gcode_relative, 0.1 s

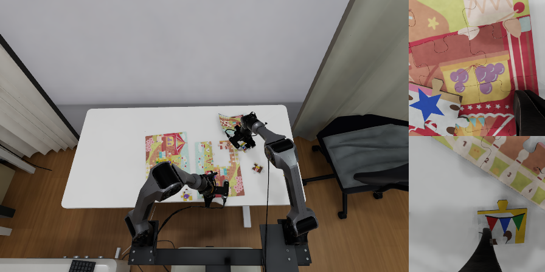R 444 -151 40, 2 0 -100, 82 58 1, 62. L 176 20 15, 10 -16 -98, -98 13 -12, 0. Camera -142 33 1144, 50 2 -87, -1 -100 -2

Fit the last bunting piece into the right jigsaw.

T1 G91 G1 X-0.7 Y-3.3 Z-1.3 A-0.1 B-0.1 C0.9 S62.1
T2 G91 G1 X0.0 Y0.0 Z0.6
